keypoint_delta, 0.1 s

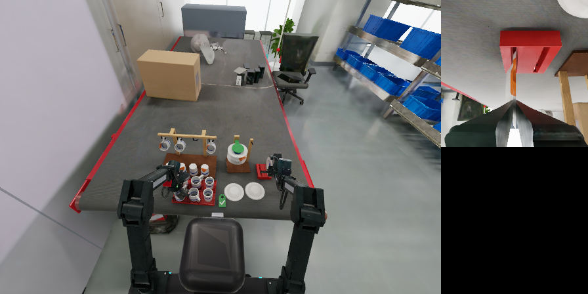R 331 825 623, 0 62 79, -100 0 1, 4. L -199 878 479, 9 99 12, -84 1 54, 56. Camera 930, 2 72 69, 100 -3 0

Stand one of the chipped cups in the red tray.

R500500500496500500505500500 L500505502510500492490500507
